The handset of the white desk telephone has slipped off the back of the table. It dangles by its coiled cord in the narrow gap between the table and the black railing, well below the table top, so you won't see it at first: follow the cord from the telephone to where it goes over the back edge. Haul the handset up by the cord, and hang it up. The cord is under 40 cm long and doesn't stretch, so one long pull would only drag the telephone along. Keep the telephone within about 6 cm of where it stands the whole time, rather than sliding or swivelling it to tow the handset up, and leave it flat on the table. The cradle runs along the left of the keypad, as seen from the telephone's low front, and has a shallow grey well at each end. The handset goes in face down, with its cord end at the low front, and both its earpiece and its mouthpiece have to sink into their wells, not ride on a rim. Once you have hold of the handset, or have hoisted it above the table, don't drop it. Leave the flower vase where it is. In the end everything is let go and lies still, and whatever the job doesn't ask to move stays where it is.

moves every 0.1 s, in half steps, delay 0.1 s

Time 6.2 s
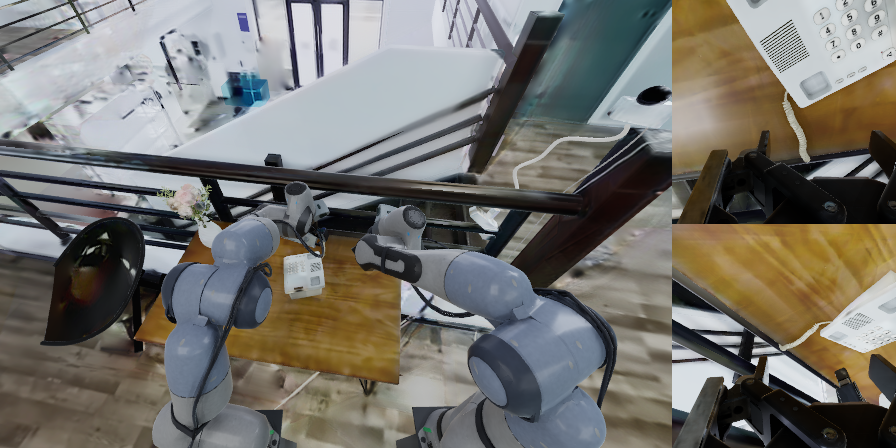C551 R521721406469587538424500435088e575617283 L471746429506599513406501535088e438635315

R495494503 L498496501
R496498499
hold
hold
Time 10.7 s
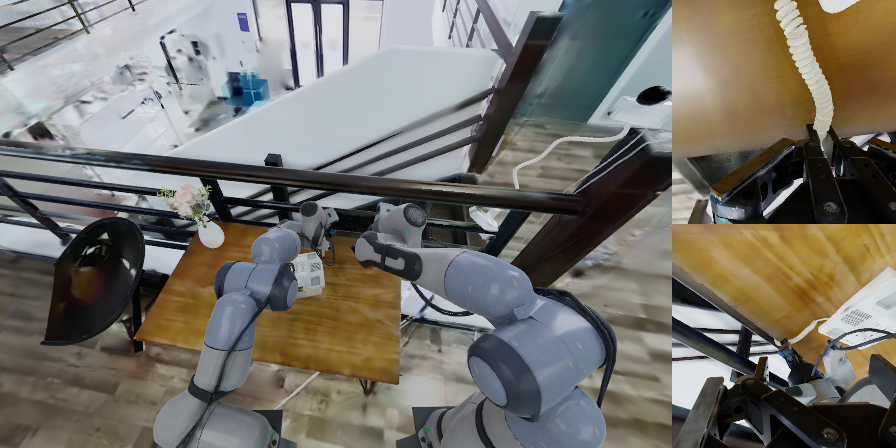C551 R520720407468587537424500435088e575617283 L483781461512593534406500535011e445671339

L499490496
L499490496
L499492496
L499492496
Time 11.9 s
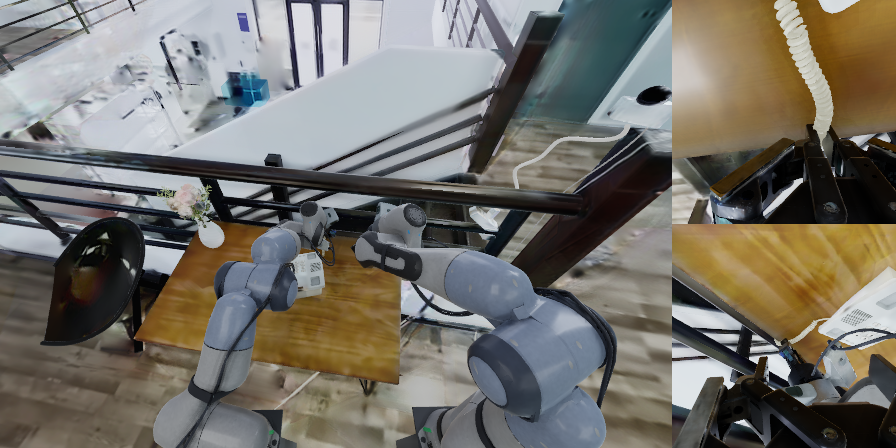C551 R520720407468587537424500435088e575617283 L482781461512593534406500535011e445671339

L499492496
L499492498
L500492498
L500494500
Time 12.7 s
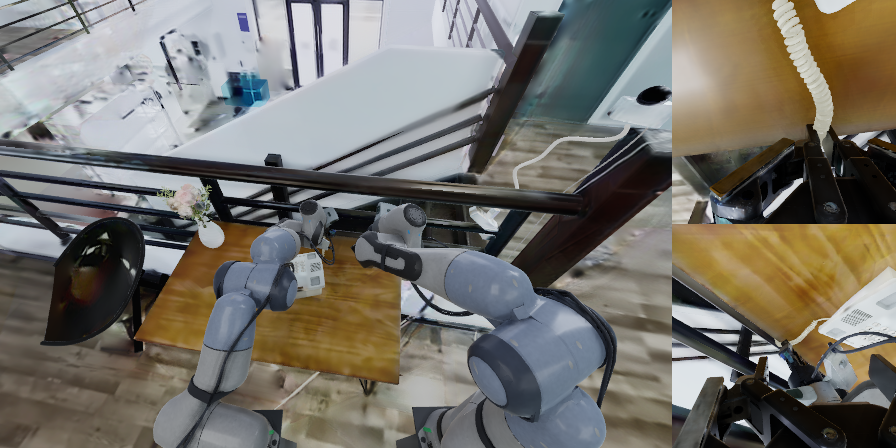C551 R520720407468587537424500435088e575617283 L482780461512594533406500535011e444670339

hold
hold
hold
hold
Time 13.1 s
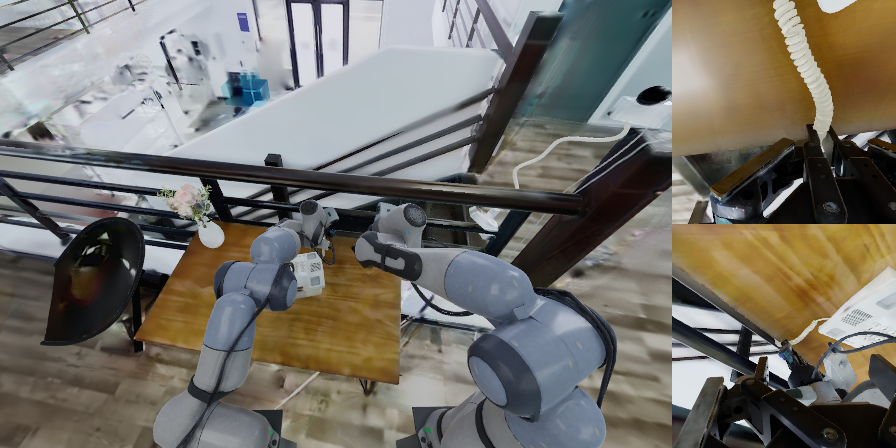C551 R520720407468587537424500435088e575617283 L482780461512594533406500535011e444670338

hold
L501488488502504499490
L503476478505508497490
L506464458510516494490
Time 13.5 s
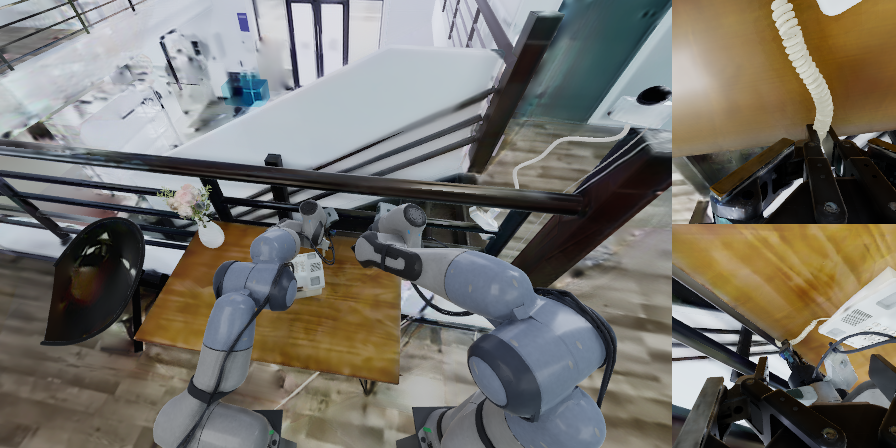C551 R520720407468587537424500435088e575617283 L483779460513593533406500535011e444669338

L506458440512522491490
R488518516500506500500 L505464417515528487490
R478536532499510498500 L502470402516534485490
R460564556495518497493 L503480390518536486490
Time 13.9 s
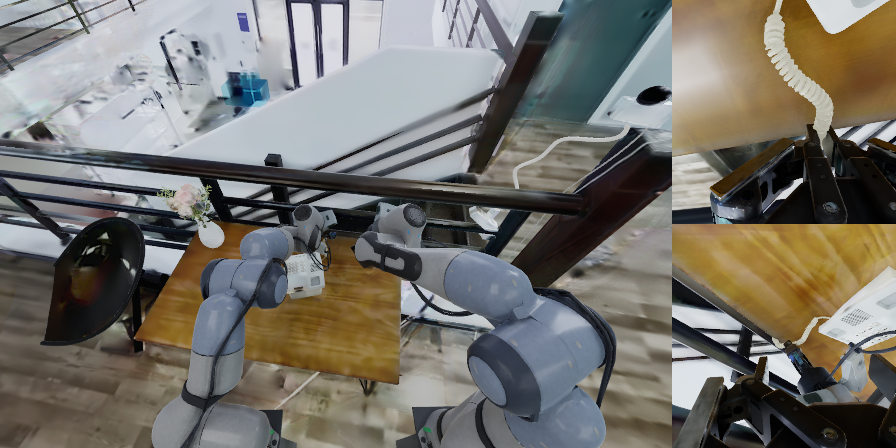C551 R520720407468587537423500436088e574618284 L485774454522590538411503546011e438661336

R444586579493524494493 L502484385518538486490
R433600599491526494490 L505488384518538486490
R429606611492526492500 L507490384518540486490
R426606614494526490492 L508490387518540484490
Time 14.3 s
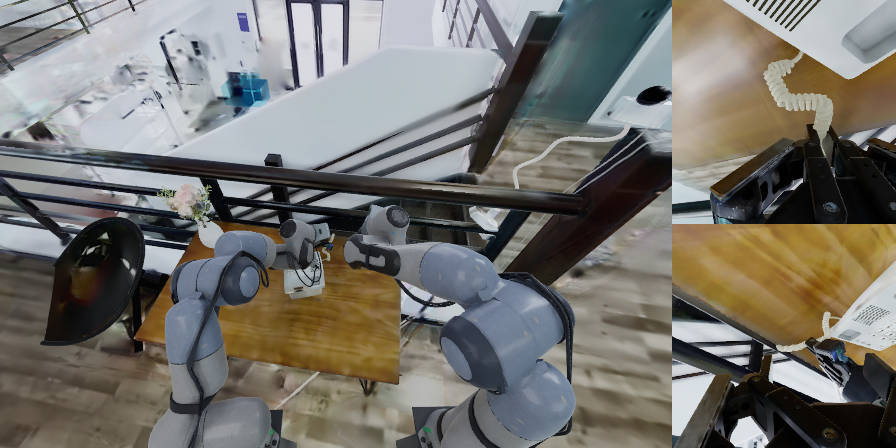C551 R514731414473589536416497445080e566623294 L487770440538583541423504563011e423653332

R428602615494526490495 L510490389520540484490
R430598613494526490492 L512492396521540482490
R433594612494526490500 L517494401521538480490
R439590611494526490492 L518496422517532479490
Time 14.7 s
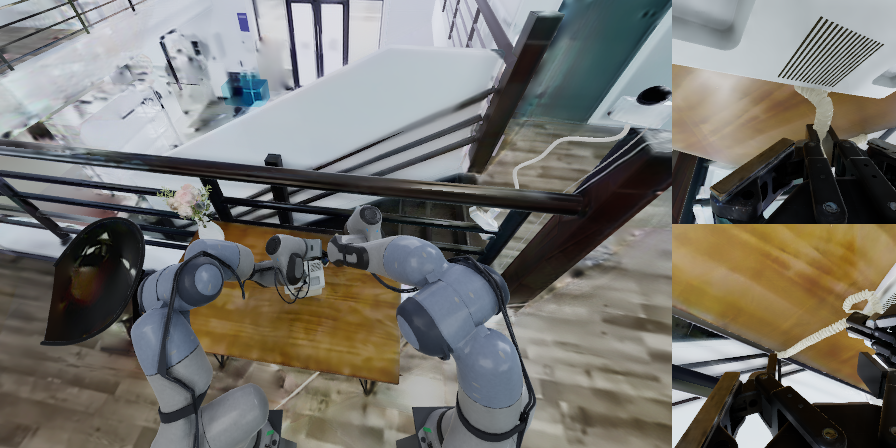C551 R504748427480591535409496458071e552635309 L487767423551577538439501579011e405652328

R441588609495524488500 L518498441515526481490
R454582608496518489500 L517502461508516483490
R464576609500512490500 L517506479505508487490
R478560595502506492500 L515508489500502490490
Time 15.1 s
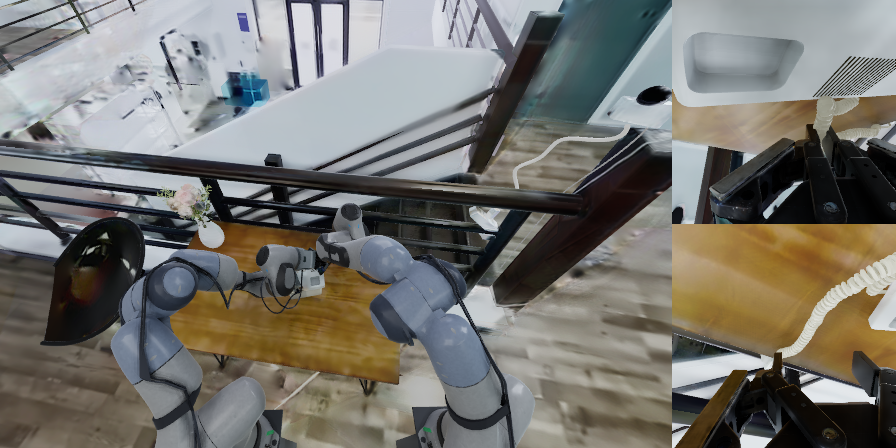C551 R496762440486593533405497470065e542652320 L488766415560571537449499586011e392657325

R489544584502502492500 L514508493499502494490
R495522558501500494500 L512508495499500494490
R497502538 L512508495
R495490523 L509508496499500494490
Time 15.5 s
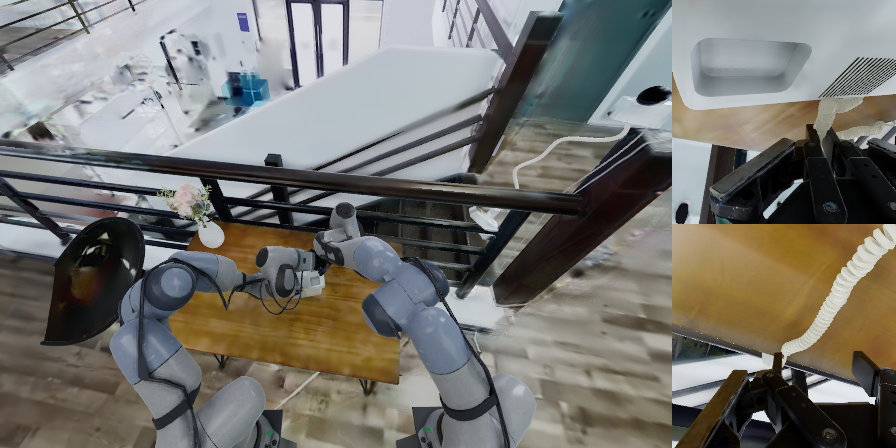C551 R495771450488594533404498471065e539665327 L489766414562570536451499587011e390659325

R493486513 L507506497
R494488509 L502504500
R496490507
R499494506
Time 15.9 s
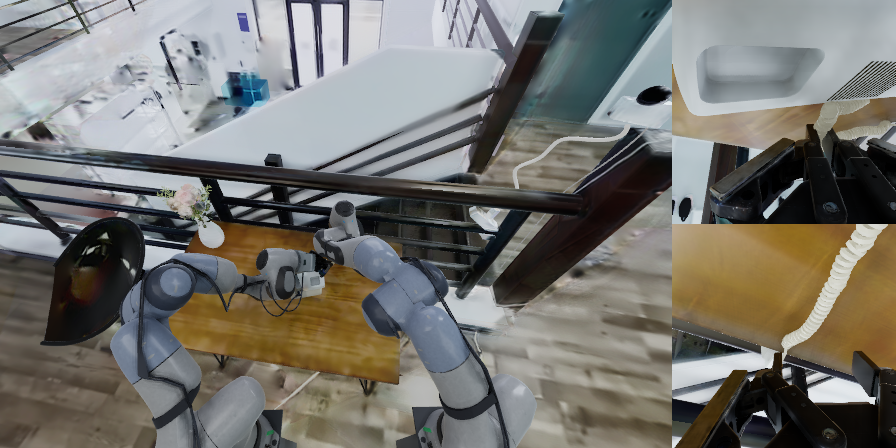C551 R494770451488594533404498471065e539666328 L490767413563568536451499587011e389661326

R501498506
R503500505
R503502503
R503502503
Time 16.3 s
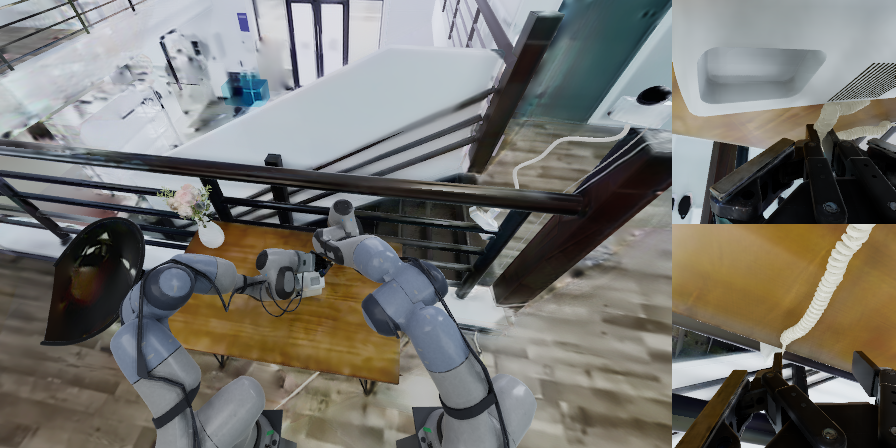C551 R493769452489594533404499471065e539666328 L490767413564568536451500587011e388662326

hold
hold
hold
hold
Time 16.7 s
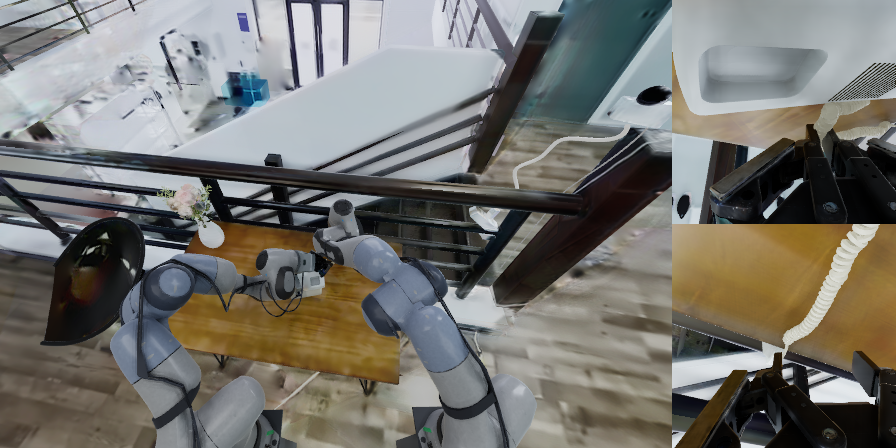C551 R494769452490594534404500471065e539667328 L490767413564568536450500587011e389662326

hold
hold
hold
hold
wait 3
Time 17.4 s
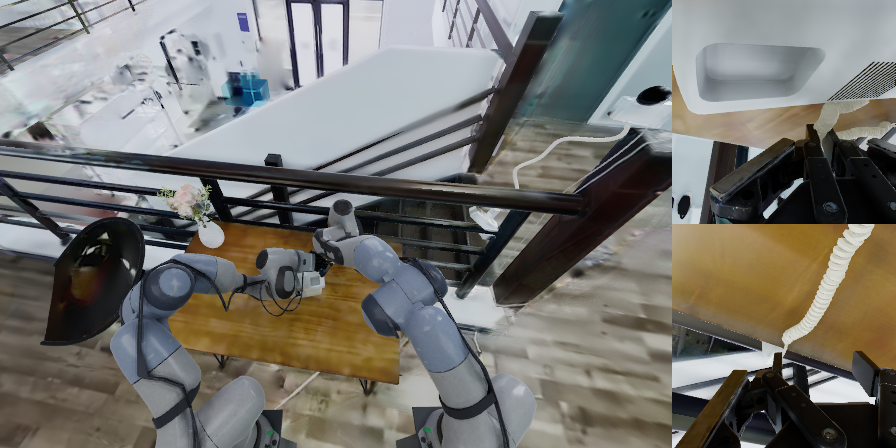C551 R494769452490594534404500471065e539667328 L490767413564568536450501587011e389661326

R516520502
R527536506498502500500
R527538506
R526544510
R519542515
R510532517
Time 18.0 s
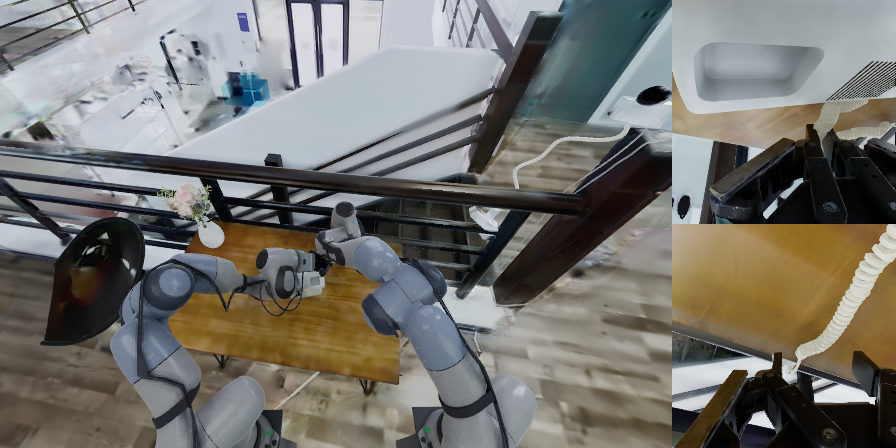C551 R498775452492594532404501472065e539669329 L490767414564568536450501587011e389661326

R500530518
R493526519
R489524520501496504500
R489520520501496504500
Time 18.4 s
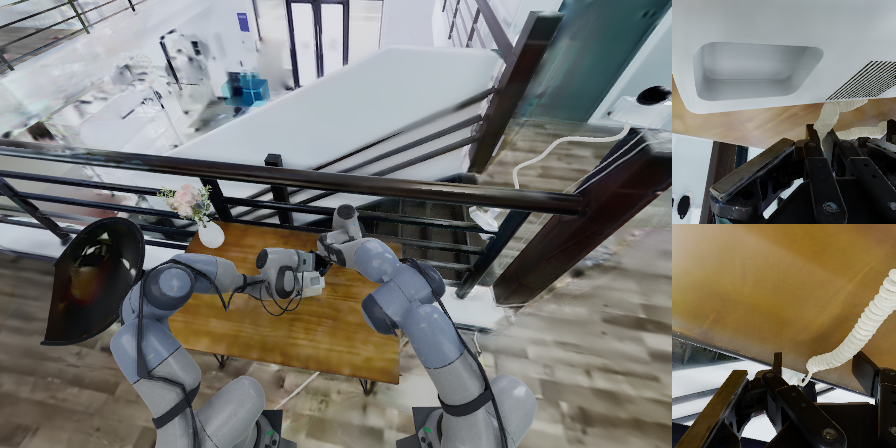C551 R500779453493595532404502473065e539672330 L490767414564568536450500587011e389661326

R490514516501496506500
R493510513501498506500
R494504509501498506460
R494502507501498504460
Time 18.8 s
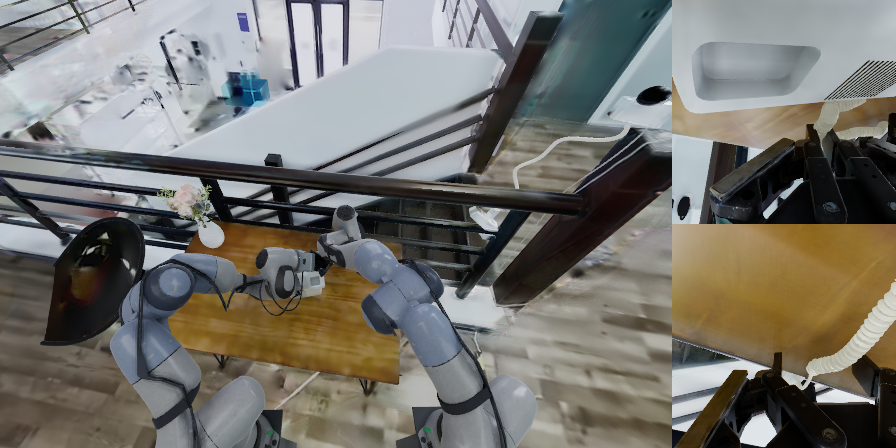C551 R499781454493594532404502472064e539675331 L489767414563568536450500587011e389661326

R494500507501498504460
R494502507501498504460
R494502507501498504470
R499502506501498504479
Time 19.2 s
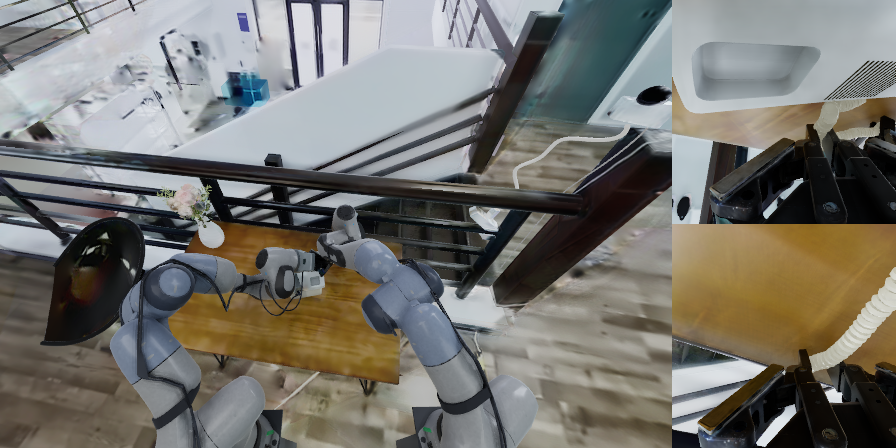C551 R498781455492594532404501473017e540675332 L489767414563568536450500587011e389661326

R497502503501496502488
R499502504502498500488
R501502502500498500488
hold
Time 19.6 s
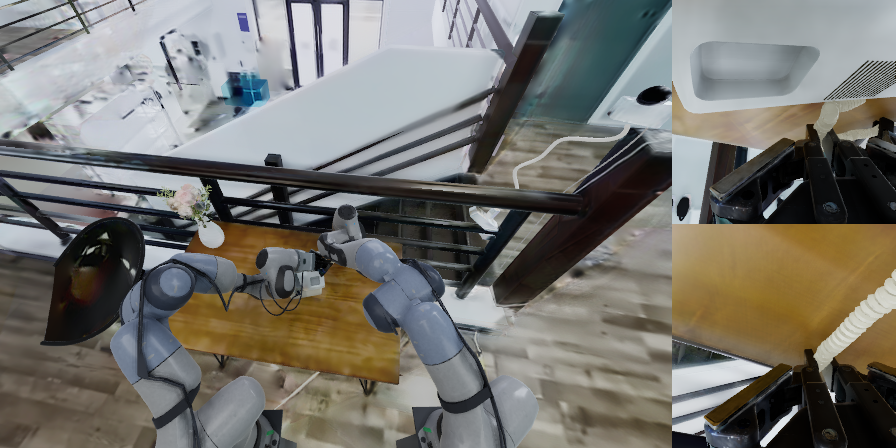C551 R498781455490594532404500472012e540675332 L489767414563568536450500587011e389661326

hold
hold
hold
R501498502 L501502502
R501492502 L504504507
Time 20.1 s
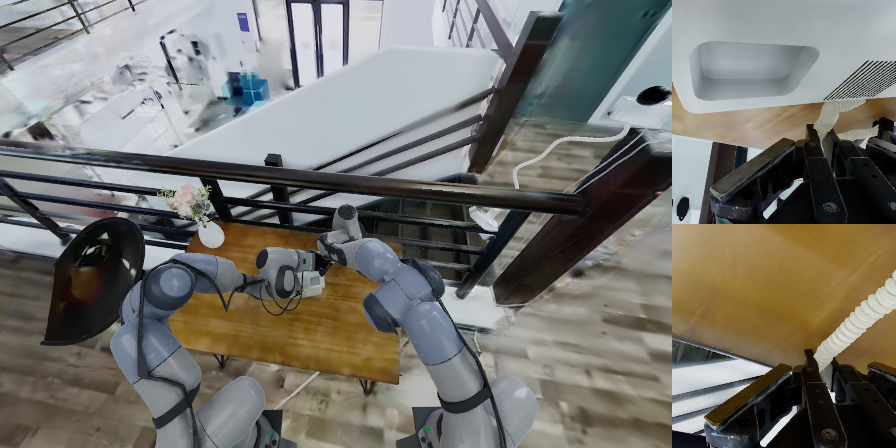C551 R498781455490594532404500471012e541675332 L489767414563569536450500587011e389661326

R501488502 L505506514
R500486500 L505506514
R498486500 L505506512
R496486499 L504504509
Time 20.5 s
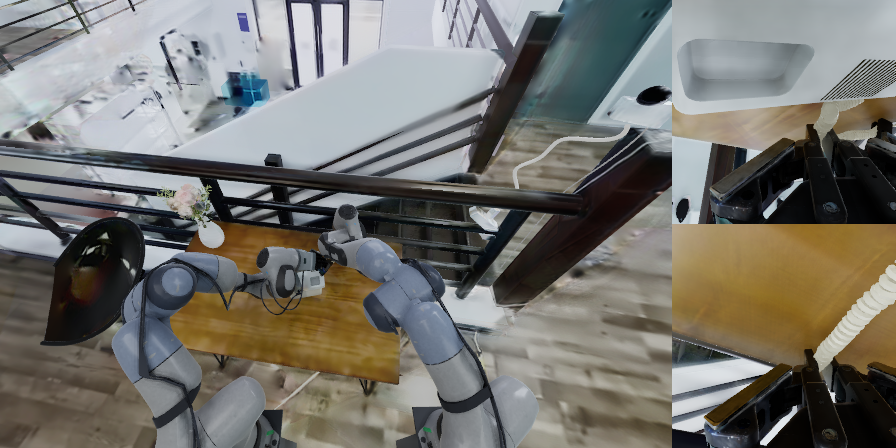C551 R499781455490594532404500471012e541675332 L490767415563569536450500587011e390661327

R497488497 L503502507
R497488497 L503502507
R497488497 L503502507
R497488497 L503502507
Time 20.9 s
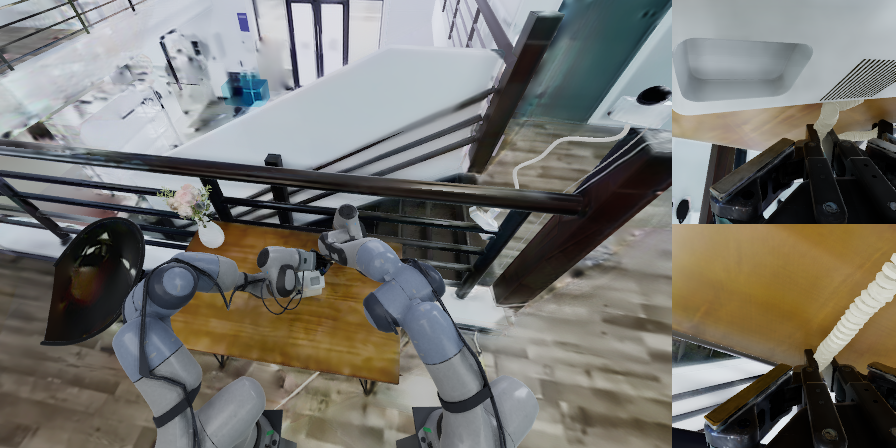C551 R499781456490594532404500471012e541675332 L490767415563569536450500587011e390661327

R497490495 L503502507
R499492494 L503502505
R499494494 L503502503
R499496494 L503502503
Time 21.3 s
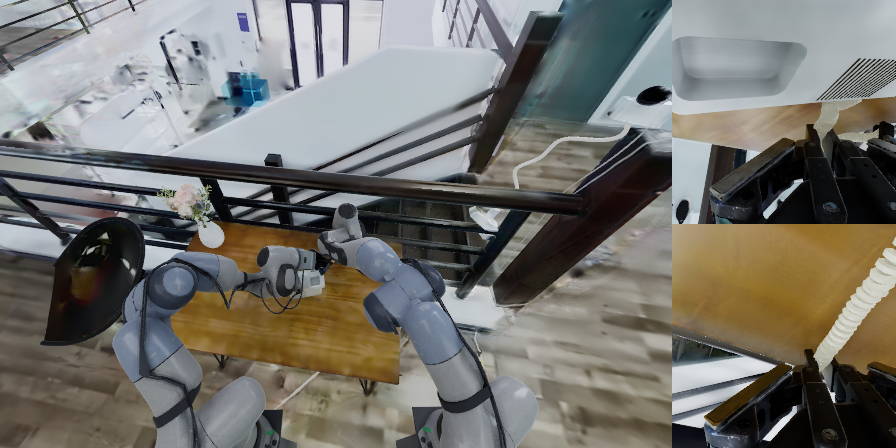C551 R498780456490594533404500471012e541675332 L489767415563569536451500587011e390661327

R501496494 L503502503
R501496494 L503502503
R501496494 L504502501
R501496494
